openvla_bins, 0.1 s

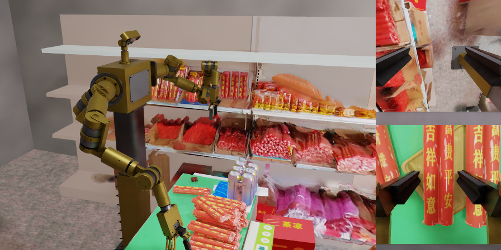R -12 535 1305, 32 94 13, -55 29 -79, 67. L 179 -48 2353, -2 94 33, -35 30 -89, 91. Camera 984, 0 -94 -34

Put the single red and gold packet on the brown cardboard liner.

129 115 124 128 128 128 191 128 128 128 128 128 128 254
